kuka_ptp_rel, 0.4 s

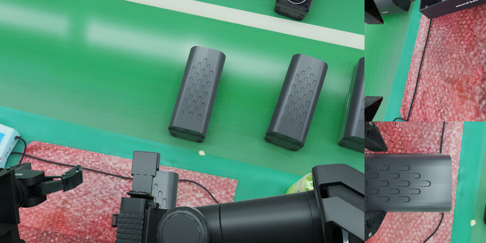R joints -81 -11 110 -110 -156 -11 -74, 289 87 88, 11 1 -99, 9 -100 0, 92. L joints -27 96 -54 -136 -63 -11 -37, 361 297 148, 51 -13 -85, -8 98 -20, 108. Camera 215 10 985, 33 6 -94, 18 -98 0

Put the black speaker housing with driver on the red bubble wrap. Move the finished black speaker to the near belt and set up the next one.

R: PTP_REL {A1 1.37, A2 2.02, A3 0.87, A4 2.20, A5 0.68, A6 -0.45, A7 0.75}
R: GRIP(50.4)
L: PTP_REL {A1 0.03, A2 -0.03, A3 -0.06, A4 0.00, A5 0.07, A6 0.00, A7 -0.03}
